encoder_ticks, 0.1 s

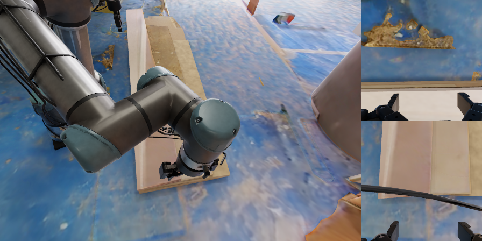R joints 15 -75 86 -95 -86 34, 294 -735 231, 4 12 -99, 95 -32 0, 87. L joints 80 -96 123 -125 -91 9, 450 285 163, 12 -4 -99, 32 95 0, 88. Camera 127 -884 755, 39 49 -78, 86 -50 11
2220,1195,3028,969,1068,2432,87,2964,956,3453,630,1010,2151,88

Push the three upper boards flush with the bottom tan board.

done
